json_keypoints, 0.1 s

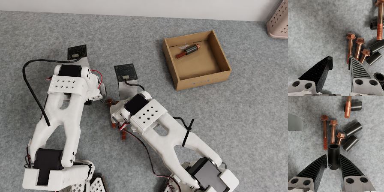R 155 20 82, 21 18 -96, 23 -96 -13, 17. L 191 97 91, 10 -1 -99, 24 -97 3, 25. Camera -2 -6 557, 40 -2 -92, 1 -100 2
{"right": {"points": [129.1, -2.1, 197.6, 150.2, 37.6, 84.8, 158.9, 1.8, 79.9]}, "left": {"points": [178.4, 98.5, 209.9, 196.0, 75.6, 91.3, 185.3, 119.3, 89.8]}}

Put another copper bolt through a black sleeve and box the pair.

{"right": {"points": [124.3, -19.7, 204.3, 155.2, 17.0, 93.8, 160.3, -2.1, 90.7]}, "left": {"points": [193.4, 68.2, 202.6, 202.3, 44.4, 83.0, 193.2, 89.5, 82.2]}}
